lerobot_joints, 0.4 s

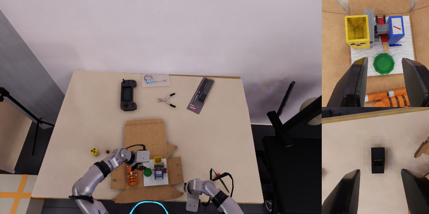R joints -54 -85 51 -25 -15 -40 74, 192 -178 57, 1 0 -100, 10 100 0, 41. L joints -118 62 -112 1 -76 16 -47, 287 43 129, -3 -61 -79, -100 -3 6, 35. Camera 67 -23 1098, 48 1 -87, 5 -100 2
{"right_j1.pos": -54.4, "right_j2.pos": -84.8, "right_j3.pos": 50.5, "right_j4.pos": -24.7, "right_j5.pos": -15.1, "right_j6.pos": -40.3, "right_j7.pos": 74.2, "right_grip.pos": 50, "left_j1.pos": -118.3, "left_j2.pos": 62.0, "left_j3.pos": -112.1, "left_j4.pos": 1.3, "left_j5.pos": -75.8, "left_j6.pos": 16.5, "left_j7.pos": -47.1, "left_grip.pos": 43}

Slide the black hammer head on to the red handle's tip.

{"right_j1.pos": -54.0, "right_j2.pos": -84.9, "right_j3.pos": 50.7, "right_j4.pos": -24.2, "right_j5.pos": -15.0, "right_j6.pos": -40.8, "right_j7.pos": 74.2, "right_grip.pos": 51, "left_j1.pos": -109.3, "left_j2.pos": 66.7, "left_j3.pos": -106.7, "left_j4.pos": 7.5, "left_j5.pos": -75.3, "left_j6.pos": 2.3, "left_j7.pos": -54.9, "left_grip.pos": 45}
